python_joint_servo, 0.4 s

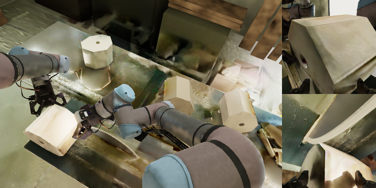R joints 125 -56 99 -142 -45 -71, 358 287 89, -31 66 -69, -93 -36 7, 88. L joints 97 -57 96 -70 -118 -13, 384 404 72, -69 -56 -46, -62 79 -4, 88. Camera 18 -4 868, 62 5 -78, 22 -97 11
right.servo_j([2.174, -0.977, 1.720, -2.477, -0.783, -1.235])
right.gripper.move(0.088)
left.servo_j([1.692, -0.989, 1.679, -1.227, -2.066, -0.218])
left.gripper.move(0.088)

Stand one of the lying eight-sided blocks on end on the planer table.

right.servo_j([2.176, -0.988, 1.713, -2.473, -0.780, -1.232])
left.servo_j([1.687, -1.002, 1.679, -1.209, -2.076, -0.222])
